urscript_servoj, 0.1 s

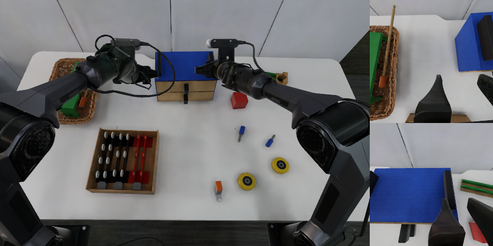R joints 26 116 -81 -62 21 75, 521 -127 173, 75 6 -66, 6 -100 -2, 37. L joints -24 114 -85 19 38 -35, 472 144 172, 51 -1 -86, -1 -100 0, 62. Camera 0 10 733, 47 -4 -88, -2 -100 3
servoj([0.4597, 2.0239, -1.4196, -1.0811, 0.3725, 1.3018]) # right
rq_move(159) # right
servoj([-0.4200, 1.9825, -1.4896, 0.3281, 0.6584, -0.6057]) # left
rq_move(96) # left

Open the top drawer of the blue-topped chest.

servoj([0.4735, 2.1045, -1.5318, -1.0866, 0.4169, 1.3150]) # right
rq_move(162) # right
servoj([-0.6318, 2.0375, -1.5346, 0.6159, 0.6633, -1.0334]) # left
rq_move(99) # left
